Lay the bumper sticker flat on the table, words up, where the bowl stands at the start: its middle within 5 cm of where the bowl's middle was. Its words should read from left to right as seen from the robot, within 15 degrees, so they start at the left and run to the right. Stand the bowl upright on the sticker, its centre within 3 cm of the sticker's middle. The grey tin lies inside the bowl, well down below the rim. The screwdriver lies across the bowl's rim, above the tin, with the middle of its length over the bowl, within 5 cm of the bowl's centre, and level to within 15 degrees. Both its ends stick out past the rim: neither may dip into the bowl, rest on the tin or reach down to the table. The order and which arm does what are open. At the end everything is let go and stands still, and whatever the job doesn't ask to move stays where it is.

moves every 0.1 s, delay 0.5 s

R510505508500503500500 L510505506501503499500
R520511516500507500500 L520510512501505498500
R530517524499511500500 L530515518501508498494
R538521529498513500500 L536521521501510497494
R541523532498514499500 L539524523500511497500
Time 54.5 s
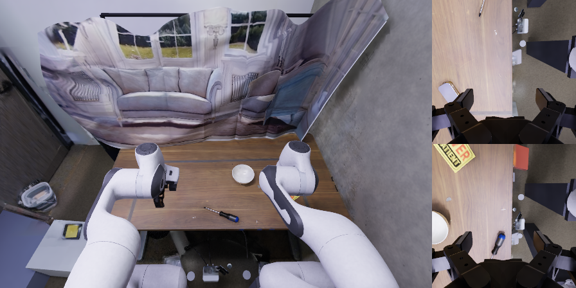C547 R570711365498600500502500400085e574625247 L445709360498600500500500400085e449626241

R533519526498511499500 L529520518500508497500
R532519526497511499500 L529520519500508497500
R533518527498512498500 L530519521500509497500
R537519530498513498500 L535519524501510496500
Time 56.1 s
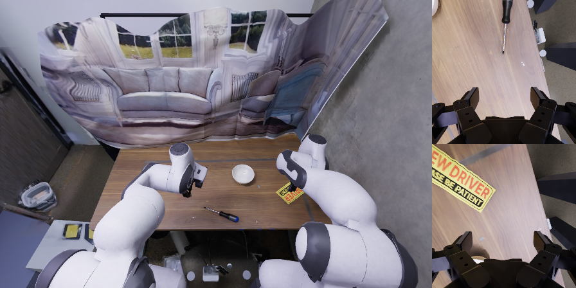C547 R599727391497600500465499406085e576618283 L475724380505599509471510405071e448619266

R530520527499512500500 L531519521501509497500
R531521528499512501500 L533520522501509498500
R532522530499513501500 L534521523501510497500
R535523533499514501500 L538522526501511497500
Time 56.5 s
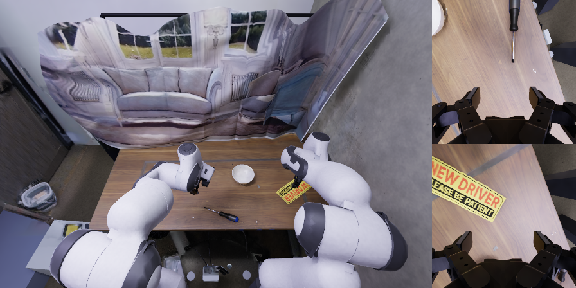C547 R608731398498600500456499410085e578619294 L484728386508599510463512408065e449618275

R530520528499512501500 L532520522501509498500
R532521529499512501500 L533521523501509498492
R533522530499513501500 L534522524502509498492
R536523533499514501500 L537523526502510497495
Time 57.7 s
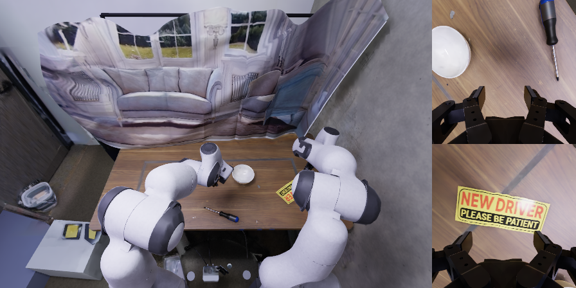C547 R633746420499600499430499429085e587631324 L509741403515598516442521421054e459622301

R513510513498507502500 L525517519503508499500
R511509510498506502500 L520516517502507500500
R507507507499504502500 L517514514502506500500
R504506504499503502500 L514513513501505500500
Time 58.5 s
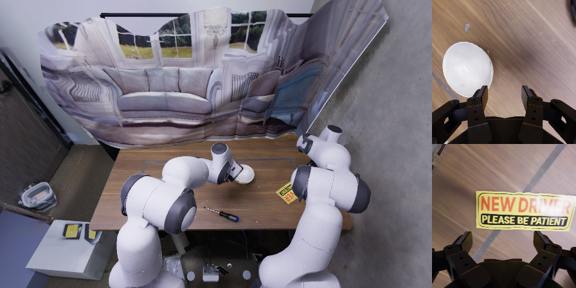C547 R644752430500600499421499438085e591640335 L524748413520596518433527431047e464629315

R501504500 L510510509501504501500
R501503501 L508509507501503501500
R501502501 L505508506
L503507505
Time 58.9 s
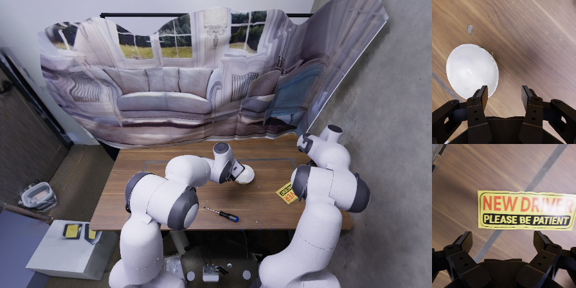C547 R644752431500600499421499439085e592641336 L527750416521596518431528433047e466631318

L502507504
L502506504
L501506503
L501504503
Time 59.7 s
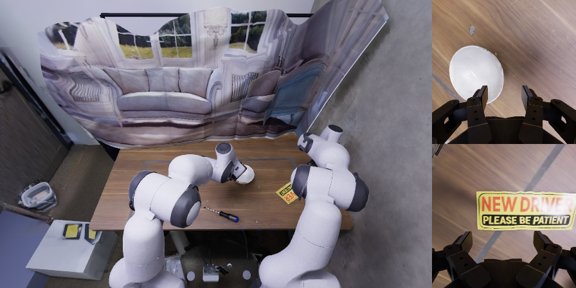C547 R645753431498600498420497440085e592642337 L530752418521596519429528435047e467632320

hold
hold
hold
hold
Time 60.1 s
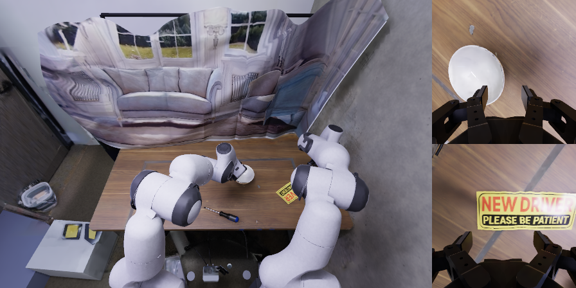C547 R645753431498600498420497440085e593642337 L530753418521596519429528436047e467633322

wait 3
R503509500 L502509502
R507519501500501500500 L504519505
R512533503 L508531508
R517545506 L511541512
R518545510502501499500 L512541512
R517549513 L513537512
R515549515 L512531512
R513545515 L511525511
R510542515502498500500 L510521510
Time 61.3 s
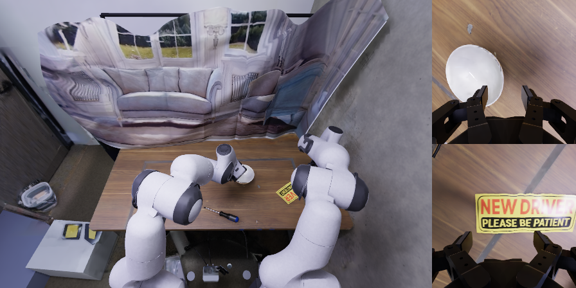C547 R646757430498600496419496441085e593644338 L530756419520596519428528436047e468635323

R508536514502498500500 L509518509
R506531514503498500500 L508516508
R505523513503497500500 L507512506
R504519512503497500500 L505509505
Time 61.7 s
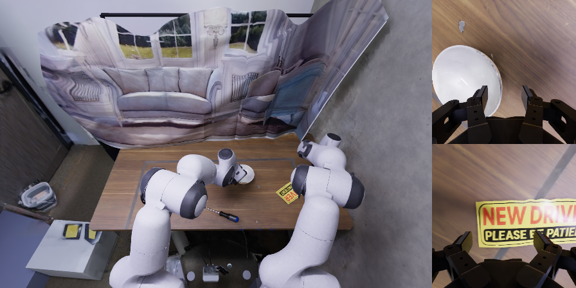C547 R650770430498600496417496444085e596650343 L532767421520596519428528437047e471641329

R504517511503497500500 L505506504
R504516511503497500500 L504504504
R504514511503497500500 L504503504
R503514510503497500500 L504503504
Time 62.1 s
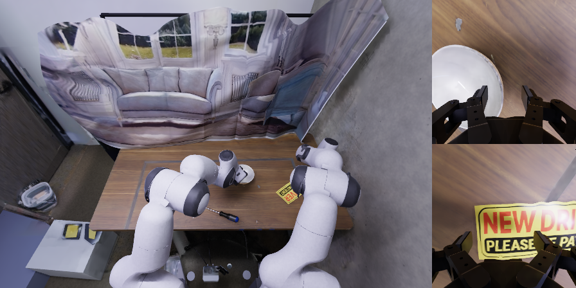C547 R651779431498600495417496444085e598656346 L534771422521596519428528437047e472644332

R503515510504497500500 L503503503
R503516510504497500500 L503503502
R503515510503498500500 L502502501
R503512509503498500500
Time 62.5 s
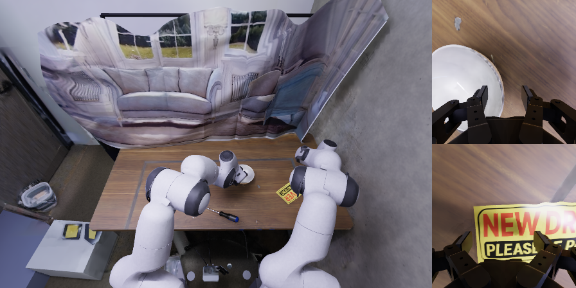C547 R651782431498600495417496444085e598658348 L534772423521596519428528437047e473645333

R503509509503498500500
R503507510503497500500
R503506510503497500500 L499499499
R503506509503497500500
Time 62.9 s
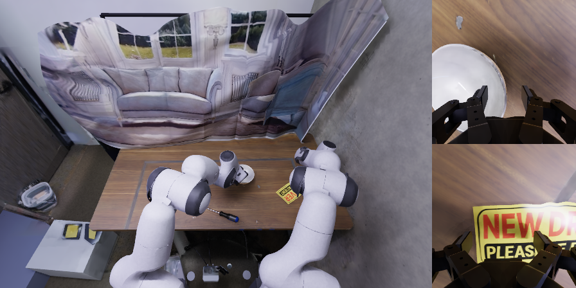C547 R651785431498600496417496444085e599659348 L535773423521596519428528436047e473646334

R502506508502498500500
R502505505
R501503503
hold
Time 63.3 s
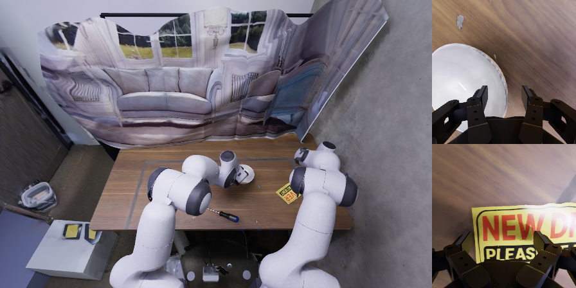C547 R651786431498600496417496444085e599660349 L535773424521596519429528436047e474646334

hold
hold
hold
R499499499
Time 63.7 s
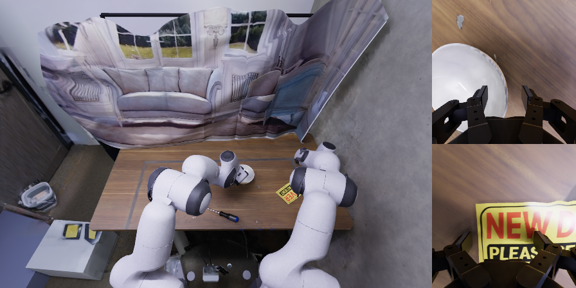C547 R652787433498600497418497442085e600661349 L535773424521596519429528436047e474646334

R499499498
R499499498
R499499498
R499499498
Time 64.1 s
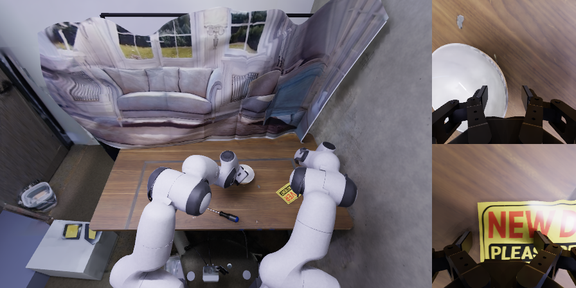C547 R652788434498600498418497442085e600662350 L535773424521596519429528436047e474646334

R499499498
R499499498500500500460 L499499499500500500460
R498499498500500500460 L499500499500500500460
R497498497500500500460 L499500499500500500460
R495499495499500500469 L499499499500500500467
R494498494499500501478 L499499500500500500477
R494497493499500500487 L500499500500500500487
R494497493499500500487
R495496493499500500491 L500499500500500500495
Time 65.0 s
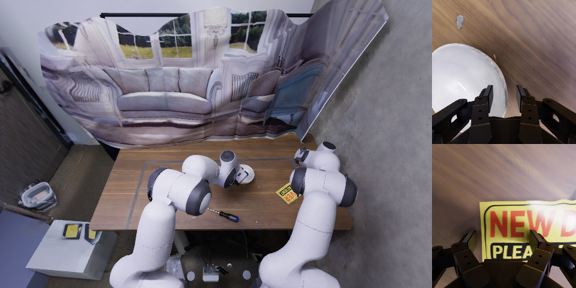C547 R652787435498600499418498442068e600662349 L535773423521596519429528436028e474646334

R496494495499500500461 L500488500500500500495
R496493495499500500467 L501477501
R497481495500500499471 L501460501
R497470495500500499473 L501447501
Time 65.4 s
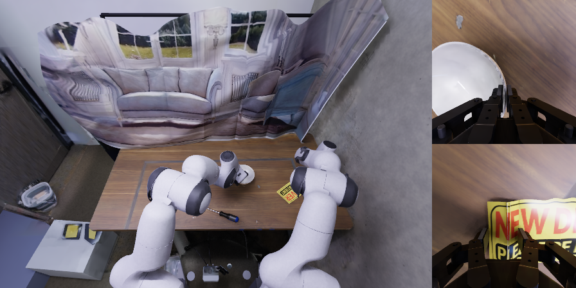C547 R652785435498600499418498442040e600661349 L535773423521596519429528436005e474646334

R497462495500500498473 L500446499
R496458494500500498473 L500450497
R496469492 L499467496
R497481490498500498490 L499483495
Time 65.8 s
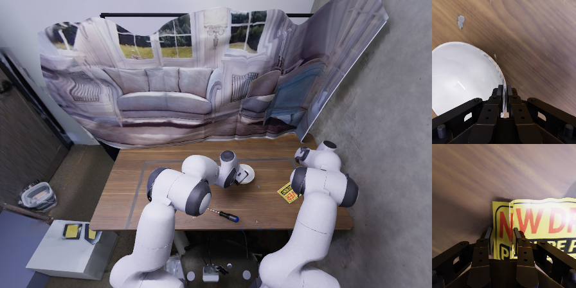C547 R652784434498600499418498442027e599660348 L535771424521596520429529436005e473645333

R498492489497500498490 L500494496
R499498489496500498490 L501499497
R500499490497500498490 L501499498
R500498491497500498490 L502498499
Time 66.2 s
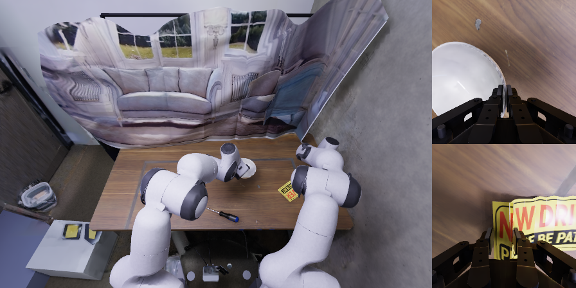C547 R651776436498600502418500442027e598655346 L535757425520596521428529437005e471639328

R501497493497500498490 L502497500
R500496495 L502497501
R500496497 L502497502
R500497499 L503497502
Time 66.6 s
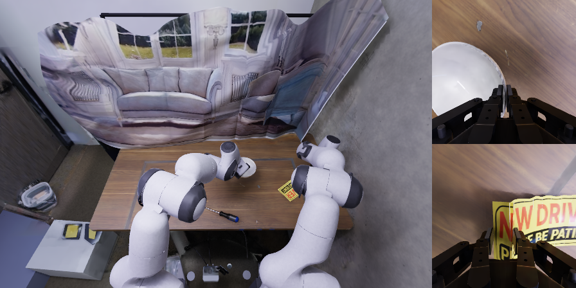C547 R651773435498600502418500442027e597653345 L535755424520596521428529437005e470637326

L503498502
L502499501
hold
hold
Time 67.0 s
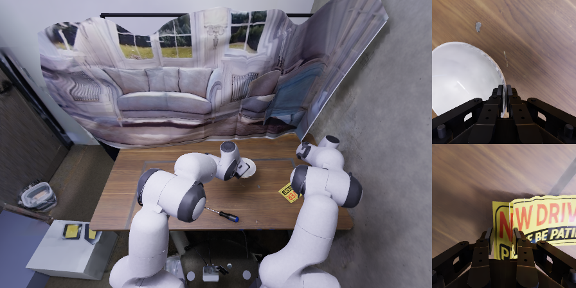C547 R651772433500600500419500441027e597652344 L534755423520596520429528436005e470637326

hold
hold
hold
hold
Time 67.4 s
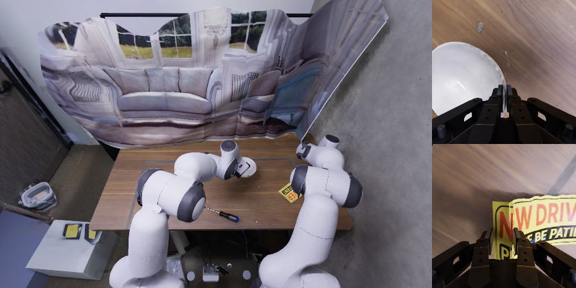C547 R651772433500600499418500442027e596652344 L535754424520596519429528436005e470637326

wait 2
R492501501501495500490 L489501496
R483501502501491500490 L477501491
R473501502501485500490 L463501485
R467499503501481500490 L453500480
R466497502502480500490 L450497477
R465496502502480500490 L449495475502502499495
R466496501502479500490 L449494474503502499495
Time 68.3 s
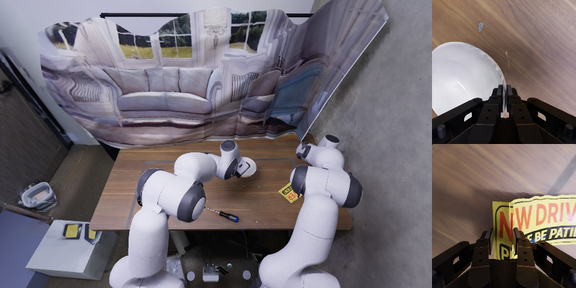C547 R650772433500600499419500442027e596651344 L534754424521596519429528435005e469637326

R466496500503479500490 L449494473503502500495
R475497500503484500490 L461494478504502500495
R474497499503484500490 L462495478504502500495
R471497499502483500490 L461495478504502500495
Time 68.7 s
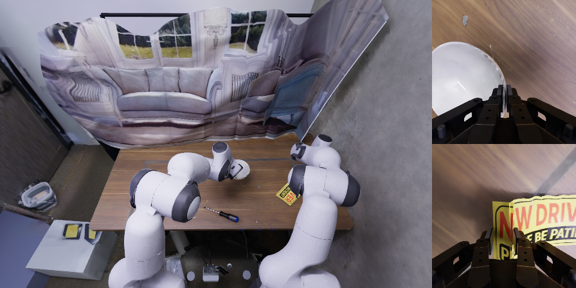C547 R642773433500600497428499430027e594650344 L523756420520596517430526434005e465634323

R466497500502480500490 L455496477503502500495
R473497501503484500490 L462496481503501501495
R471496501503484500490 L460495481503501501495
R471496501503483500490 L459495480504501501495
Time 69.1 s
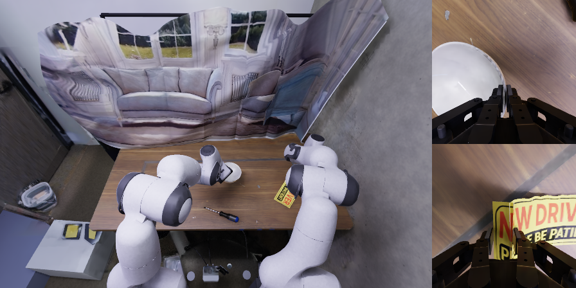C547 R632772433501600498441498419027e591647342 L511755414521596516430527434005e460629318

R467496501502481500490 L455495478504501501495
R475497501503485500490 L462496482504501501495
R473497501503484500490 L460495481504501502495
R473497501503483501490 L458495480504501502495
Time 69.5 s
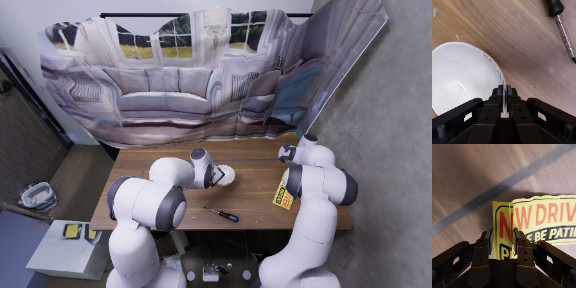C547 R623772433501600498453498412027e588645341 L501756409522596516430527434005e457626313

R469497501502480501490 L454495478504501501495
R476497501502484500490 L462496482504501501495
R473497501503483500490 L459496481503501502495
R471497501503482500490 L457496480503501502495
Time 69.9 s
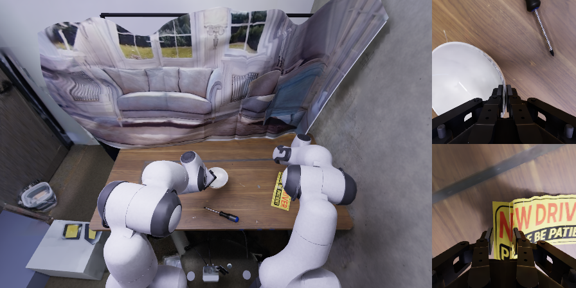C547 R615772433501600498466498406027e586644340 L491755404522596516430527434005e454624308

R469497501503481501490 L456496480503501502495
R462497502502477501490 L455496479503501502495
R457497502503474501490 L457496479502501502495
R467497502503479500490 L469496483
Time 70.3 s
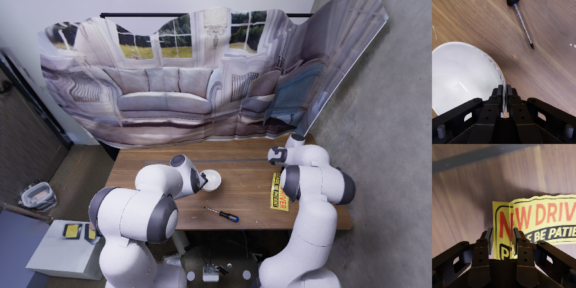C547 R607772433501600498480498402027e584642339 L481755399523596517430528434005e453622303

R465497502503478500490 L480495487
R464497502502476500490 L490495491
R459497502502472501490 L494496493
R455497503502471501490 L495497493
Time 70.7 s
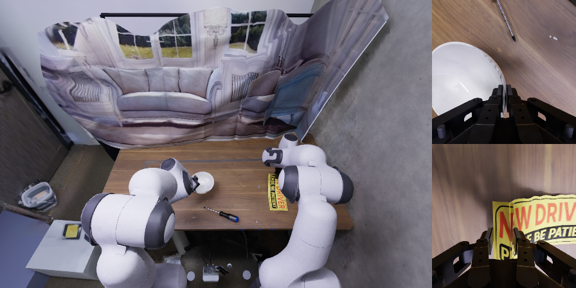C547 R597772433501600498498498400027e582641339 L470755395522596518430529435005e452621299

R454497503502470501490 L495497493
R454497503503470501490 L495497494
R456498502502469501490 L496497496
R457498502502469501490 L497498498
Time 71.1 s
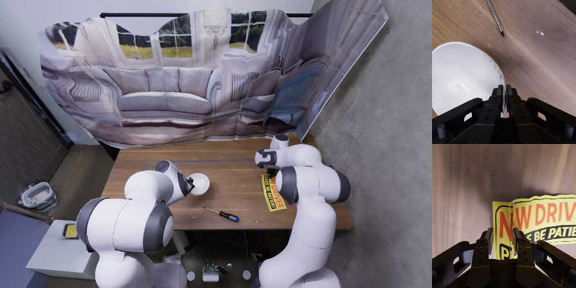C547 R586772433501600498519498402027e579640338 L465755393521596519430529435005e451620296

R458498503502469501490
R459499503502470501490
R459499504502470501490
R459500504502470501490
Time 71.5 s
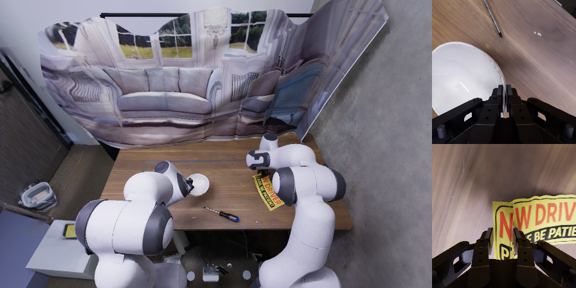C547 R571772433501600498545498411027e576640338 L464754392521596519429528435005e451620295

R457501505501469502490
R454502506501469502490
R452503508501469502490
R450504509501470501490
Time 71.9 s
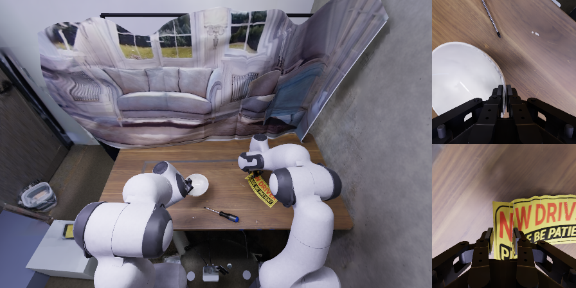C547 R559771432501600499569498428027e574640338 L464754391521596519429529436005e451619293

R464504510500478501490
R464505511500478501490
R463505512500476502490
R460507512500473502490
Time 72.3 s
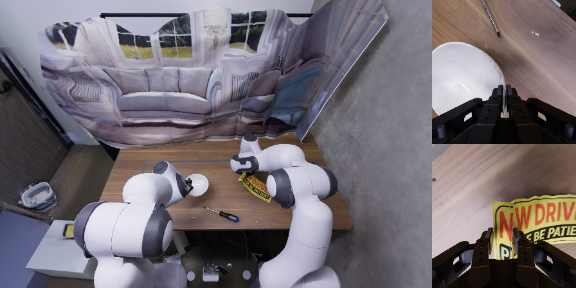C547 R546770431501600500587499450027e571640338 L464754391521596519429528436005e451619293

R457509511499472502490
R463515511499477501490
R469520511499481501490
R480528511499488501490
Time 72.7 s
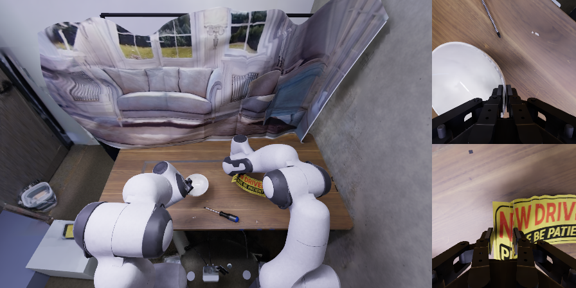C547 R534771430501600501596499472027e568642340 L464754391521596519429528436005e451619293

R487534510499492502490
R492527511500495502490
R495518512501497502490
R496509513502497502533
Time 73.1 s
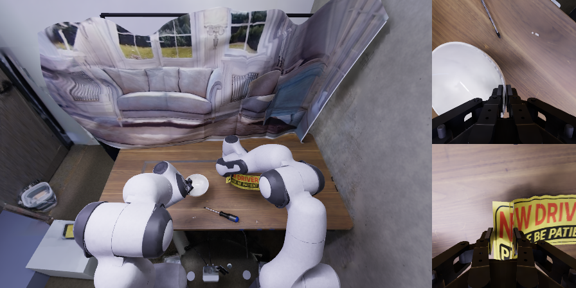C547 R523772430501600501600499495027e566645342 L464754391521596519429528436005e451619293

R496503513502498502533
R497501512502498502533
R497502511502498502524
R497491509501498502516
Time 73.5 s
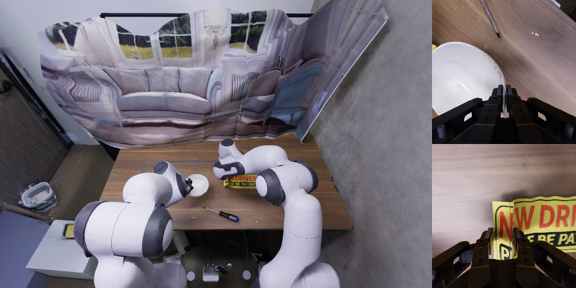C547 R519780430502600499600498501027e564649346 L464754391521596519429528436005e451619294

R498480506501498502508
R498465503500495501500
R499453498499493501500
R500450493498492501500
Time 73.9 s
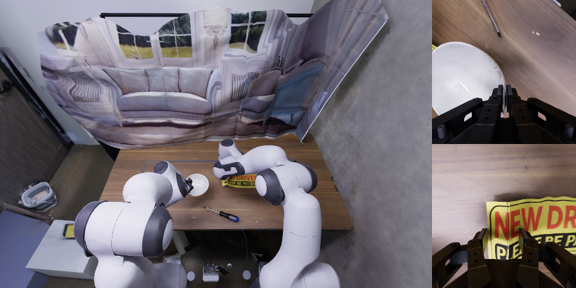C547 R519780431501600499600499502048e564650346 L464754391521596519429529436005e451619294

R507448488497487501500
R515449483497482501500
R515462481497485501500
R525471475497484501500
